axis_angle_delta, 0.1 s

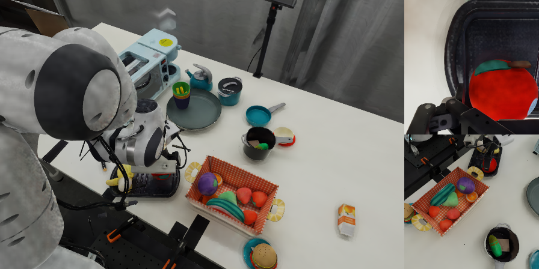R 406 91 48, -1 -1 -100, -46 89 0, 88. Camera 72 -255 871, 53 28 -80, 47 -89 0

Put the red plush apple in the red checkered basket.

position: 0.5 0.2 -0.6; rotation: 0.30 -0.73 -0.62 0.9; gripper: 8.8
